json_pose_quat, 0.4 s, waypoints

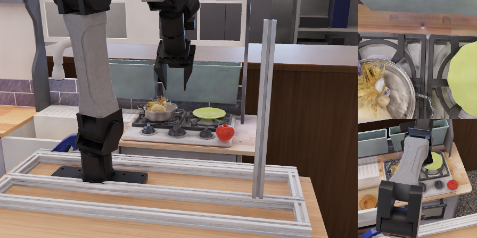R 302 -105 127, 47 2 -88, 5 -100 0, 48. Camera -677 -299 379, 93 17 -33, 18 -98 0
{"arm": {"position": [0.302, -0.105, 0.127], "rotation": [0.004, -0.969, -0.023, -0.245], "gripper": 0.048}}

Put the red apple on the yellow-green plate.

{"arm": {"position": [0.185, -0.222, 0.122], "rotation": [0.004, -0.962, -0.008, -0.274], "gripper": 0.049}}
